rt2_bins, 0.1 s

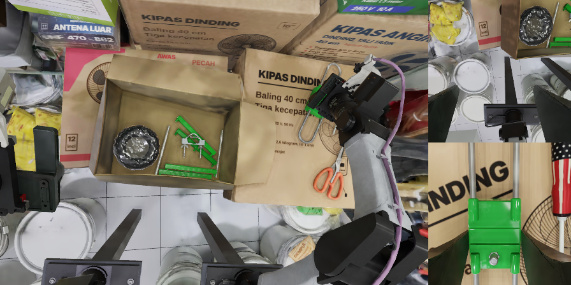R 508 -372 38, 59 -20 -78, -37 -93 -4, 59. L 274 232 313, 47 1 -88, -2 -100 -3, 87. Camera 292 37 701, 10 -16 -98, 9 -98 17

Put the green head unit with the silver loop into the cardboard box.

0 122 129 141 127 126 134 201 128 128 128 128 128 128 0
